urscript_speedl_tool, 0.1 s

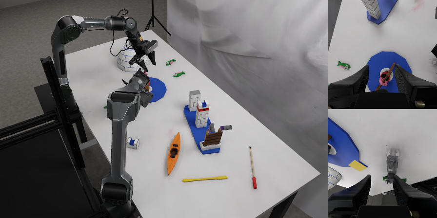R -177 916 1035, -37 83 41, -52 19 -84, 42. L -72 823 1167, 40 90 -16, -68 18 -72, 49. Camera 1009, 0 69 73, 100 0 0

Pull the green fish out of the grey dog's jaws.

speedl(in_tool([0.005, 0.006, 0.037, -0.17, 0.06, 0.08]), a=5) # right
rq_move(142) # right
speedl(in_tool([0.000, 0.000, 0.000, 0.00, 0.00, 0.00]), a=5) # left
rq_move(128) # left
